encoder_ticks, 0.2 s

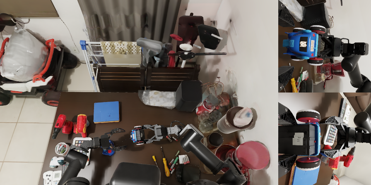R joints -17 -47 42 -108 -12 1 52, 344 -11 190, -2 87 -49, 96 15 23, 59. L joints 15 36 -11 -102 16 -19 -58, 319 85 198, 21 -96 -17, -97 -18 -16, 82. Camera 72 -22 1327, 45 2 -89, 2 -100 -2
1849,1511,2527,814,1916,2063,2641,59,2216,2461,1927,887,2228,1836,1386,82

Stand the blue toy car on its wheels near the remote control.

1865,1499,2504,830,1859,2057,2656,18,2147,2430,1890,959,2268,1818,1328,95
